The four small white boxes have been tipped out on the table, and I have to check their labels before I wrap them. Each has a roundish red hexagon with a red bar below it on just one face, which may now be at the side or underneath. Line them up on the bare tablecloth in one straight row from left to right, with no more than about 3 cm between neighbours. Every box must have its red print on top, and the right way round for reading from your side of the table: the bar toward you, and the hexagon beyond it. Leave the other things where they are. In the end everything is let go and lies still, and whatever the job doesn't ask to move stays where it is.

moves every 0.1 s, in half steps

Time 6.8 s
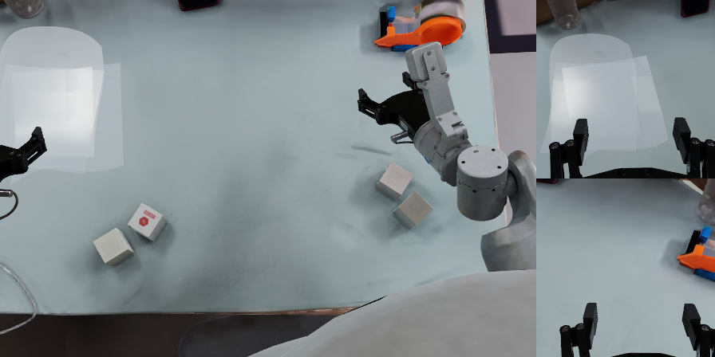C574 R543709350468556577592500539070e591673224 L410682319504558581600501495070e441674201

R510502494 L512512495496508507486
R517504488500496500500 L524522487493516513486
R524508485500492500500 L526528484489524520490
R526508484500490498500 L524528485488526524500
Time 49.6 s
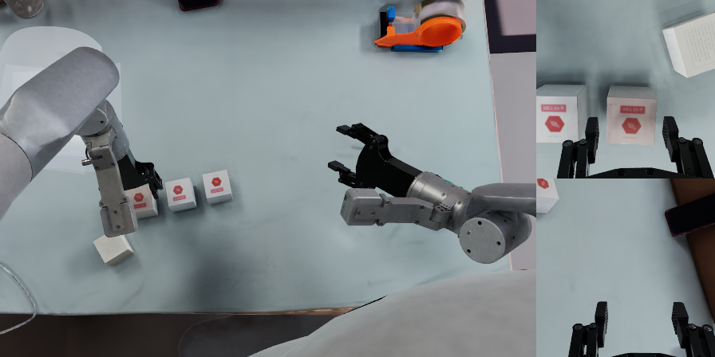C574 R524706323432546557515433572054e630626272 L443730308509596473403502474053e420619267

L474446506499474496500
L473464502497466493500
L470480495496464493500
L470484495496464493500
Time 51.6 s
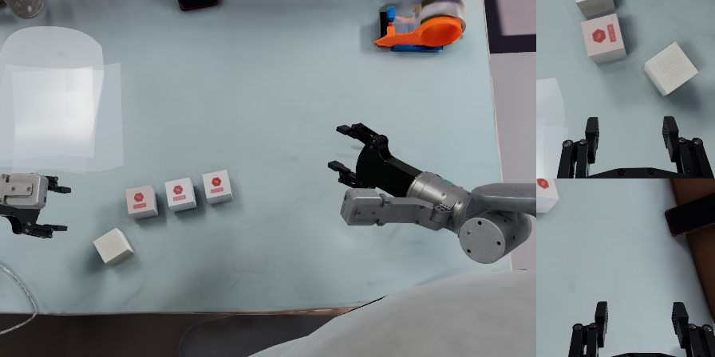C574 R524706323432546557515433572054e630626272 L417719300557582508502508400053e395616235

L465500484496464493500e484508453
L467498484496462491500
L471498485496464491500
L473500485496468493500
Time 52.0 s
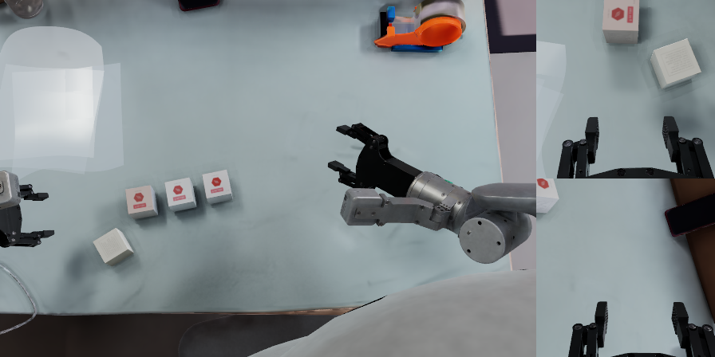C574 R524706323432546557515433572054e630626272 L411718297559578520528504404053e392616227

L481498492497478495500
L485498492497486497500
L487496495499488498500
L485498492499488498500
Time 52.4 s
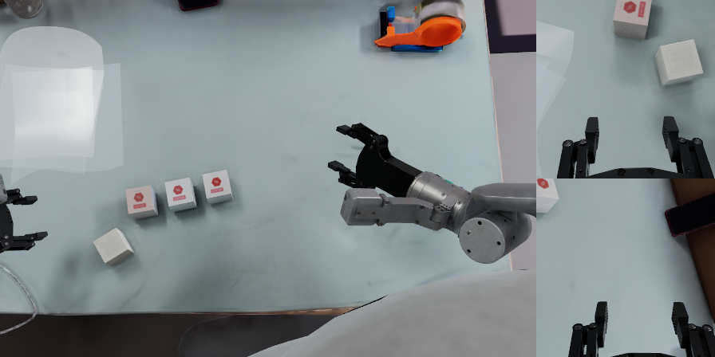C574 R524706323432546557515433572054e630626272 L408718296558577526539501408053e391615223

L485498494499488496500
L487498495499488498500
L485498492499488498500
L491498496500492498500
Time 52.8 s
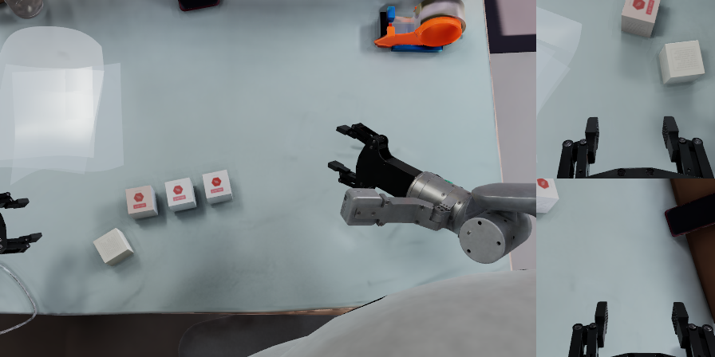C574 R524706323432546557515433572054e630626272 L405717295558576530546500411053e391615221

L494500499
hold
hold
hold
L521514489500498498511
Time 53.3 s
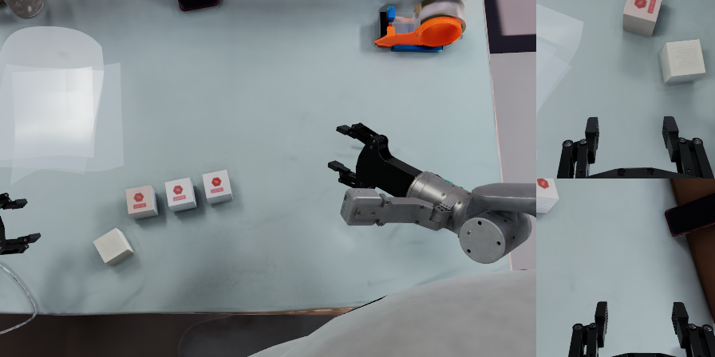C574 R524706323432546557515433572054e630626272 L406717295558576531547500412054e391615220

L546526480503494497511
L559536467501494494507
L559534467501494494500
L552530469501494494500
